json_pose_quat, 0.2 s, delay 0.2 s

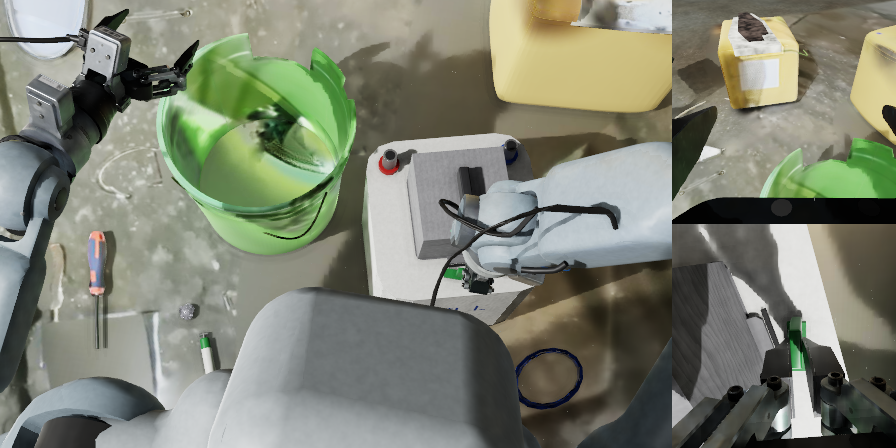R 348 -126 279, 10 3 -99, -99 1 -10, 9. L 534 322 519, 92 -27 -30, -28 -96 0, 101. Camera -5 9 1450, 32 5 -95, 16 -99 0
{"right": {"position": [0.348, -0.126, 0.279], "rotation": [0.045, -0.703, 0.709, -0.025], "gripper": 0.009}, "left": {"position": [0.534, 0.322, 0.519], "rotation": [0.082, 0.797, -0.116, 0.588], "gripper": 0.101}}

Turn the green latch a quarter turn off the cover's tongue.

{"right": {"position": [0.346, -0.125, 0.279], "rotation": [0.041, -0.788, 0.613, -0.031], "gripper": 0.020}}
